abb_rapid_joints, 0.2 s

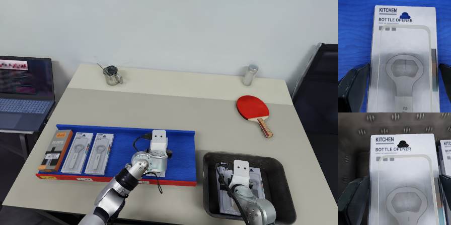R joints -19 -47 -11 -14 80 71 -37, 316 -253 74, 69 -5 -72, -5 -100 2, 68. L joints -63 8 -26 23 -87 51 79, 385 20 78, 62 6 -78, 4 -100 -4, 67. Camera 23 -37 774, 63 4 -78, 9 -100 3
T_ROB_R: MoveAbsJ [-18.9,-46.5,-11.3,-14.0,79.5,71.1,-37.0], vmax, fine, tool0;
T_ROB_R: g_MoveTo 67.7;
T_ROB_L: MoveAbsJ [-63.1,7.7,-26.1,22.8,-86.6,50.8,79.4], vmax, fine, tool0;
T_ROB_L: g_MoveTo 67.4;

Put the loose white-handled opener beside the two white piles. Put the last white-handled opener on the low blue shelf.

T_ROB_R: MoveAbsJ [-26.4,-50.1,-15.8,-12.9,103.5,78.8,-56.8], vmax, fine, tool0;
T_ROB_R: g_MoveTo 62.6;
T_ROB_L: MoveAbsJ [-64.8,11.0,-21.6,17.9,-92.5,54.9,83.4], vmax, fine, tool0;
T_ROB_L: g_MoveTo 62.6;
